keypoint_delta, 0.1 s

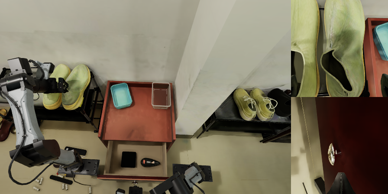R -33 1014 18, -6 82 56, 4 -56 83, 0. L -414 661 444, 13 82 56, 99 -12 -6, 97. Camera 1345, 2 86 50, 100 -2 0

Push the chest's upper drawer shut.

R501502500504498503503498503 L501504498509502491501509493
